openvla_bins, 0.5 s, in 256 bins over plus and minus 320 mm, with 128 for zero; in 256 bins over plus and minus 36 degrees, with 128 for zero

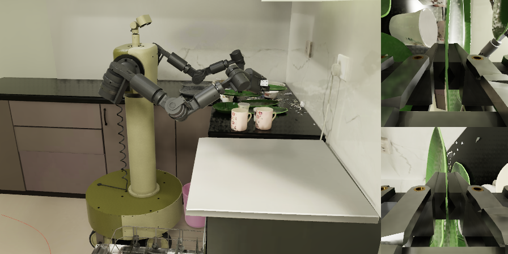R 375 -191 1657, 60 12 79, -11 99 -7, 2. L 282 -200 1910, -13 62 -78, -10 -79 -61, 3. Camera 1431, 0 -94 -34

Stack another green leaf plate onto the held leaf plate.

95 124 143 125 90 116 0 128 128 128 128 128 128 0
